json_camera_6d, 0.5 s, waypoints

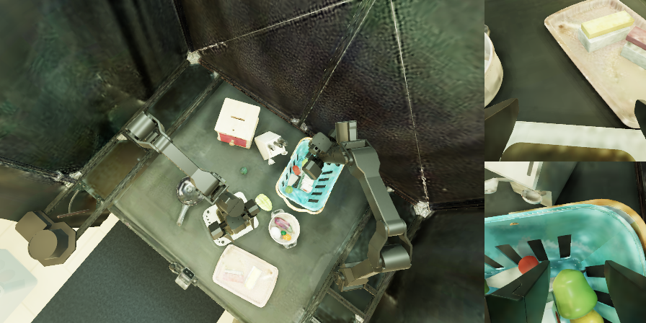R 252 -30 866, -37 -8 93, 63 -75 19, 38. L 0 255 846, 40 81 43, -85 50 -15, 80. Camera 971, 0 -26 -96
{"right": {"position": [0.252, -0.030, 0.866], "rotation": [-0.683, -0.653, -0.326, 0.631, -0.753, 0.186], "gripper": 0.038}, "left": {"position": [0.000, 0.255, 0.846], "rotation": [0.337, 0.304, -0.891, -0.853, 0.500, -0.152], "gripper": 0.080}}

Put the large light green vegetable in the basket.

{"right": {"position": [0.209, 0.050, 0.783], "rotation": [-0.102, -0.915, -0.391, 0.930, -0.228, 0.290], "gripper": 0.050}, "left": {"position": [0.052, 0.138, 0.886], "rotation": [0.550, 0.333, -0.766, -0.723, 0.648, -0.238], "gripper": 0.074}}
